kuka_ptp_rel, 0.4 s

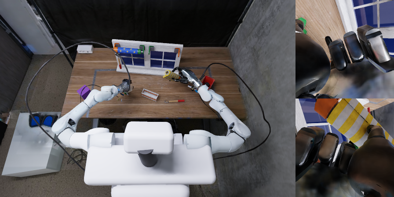R joints -42 -68 -36 -93 5 29 -11, 572 -166 230, 23 83 -51, -93 4 -36, 40, tips -25 -136 245, -24 -190 246, -5 -142 145, 20 -138 143, 37 -147 131. L joints 38 66 34 -119 91 -31 -12, 544 205 101, 60 34 -72, 53 -85 3, 51, tips -47 136 233, -47 198 231, -20 155 132, 0 156 130, 15 166 116. Camera -180 -10 1308, 46 2 -89, 2 -100 -2

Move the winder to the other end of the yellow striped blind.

R: PTP_REL {A1 2.88, A2 2.85, A3 -0.85, A4 -0.77, A5 -0.88, A6 -0.08, A7 6.51}
R: GRIP(15.3)
L: PTP_REL {A1 2.28, A2 6.38, A3 -7.98, A4 -5.73, A5 -11.51, A6 2.33, A7 9.03}
L: GRIP(54.2)
